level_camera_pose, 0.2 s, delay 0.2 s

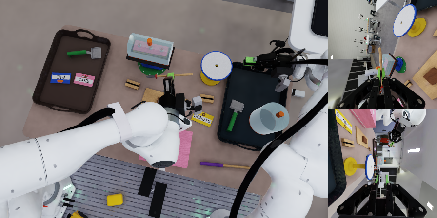R 344 858 395, -100 2 8, -2 -100 0, 25. L 25 793 303, 8 38 92, 16 91 -39, 7. Camera 1048, 0 98 22, 100 0 0
R586715349400502508498400500025 L506698326508538592516591461007

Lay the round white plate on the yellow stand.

L518698332518528594542585467000
